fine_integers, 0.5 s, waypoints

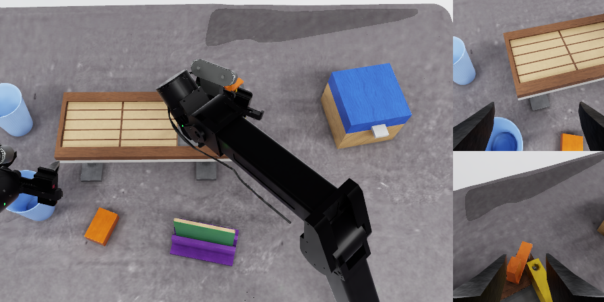R 496 -83 167, 77 -39 -51, -46 -89 0, 35. L 311 262 233, 73 -22 -64, -28 -96 0, 72. Camera -13 -14 928, 43 -6 -90, -6 -100 4
49611,-8347,16722,24734,-6042,14114,3476,31084,26248,23251,27135,-3943,12659,7166

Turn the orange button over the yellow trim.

51753,-6968,13968,24753,-6002,14043,3441,31093,26244,23272,27132,-3946,12683,7168
